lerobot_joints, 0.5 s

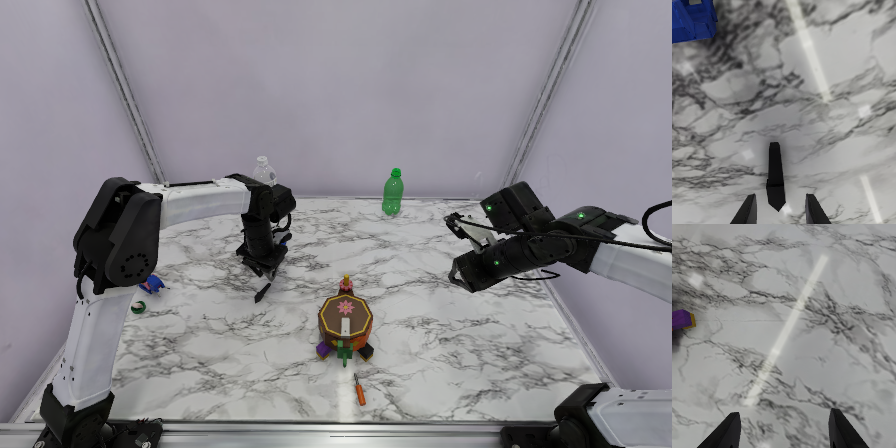R joints 30 66 56 -48 1 2, 254 -256 178, 47 24 -85, 47 -89 0, 48. L joints -34 126 102 -66 0 -10, 355 166 55, 1 0 -100, -40 -92 -1, 31. Camera -174 1 659, 77 -1 -64, 0 -100 1
{"right_j1.pos": 30.3, "right_j2.pos": 66.2, "right_j3.pos": 56.1, "right_j4.pos": -48.4, "right_j5.pos": 1.2, "right_j6.pos": 2.0, "right_grip.pos": 50, "left_j1.pos": -33.6, "left_j2.pos": 125.5, "left_j3.pos": 101.7, "left_j4.pos": -65.8, "left_j5.pos": 0.2, "left_j6.pos": -9.7, "left_grip.pos": 33}

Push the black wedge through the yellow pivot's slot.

{"right_j1.pos": 30.3, "right_j2.pos": 66.2, "right_j3.pos": 56.1, "right_j4.pos": -48.4, "right_j5.pos": 1.2, "right_j6.pos": 2.0, "right_grip.pos": 51, "left_j1.pos": -32.6, "left_j2.pos": 125.2, "left_j3.pos": 101.9, "left_j4.pos": -66.7, "left_j5.pos": 1.0, "left_j6.pos": -8.6, "left_grip.pos": 33}
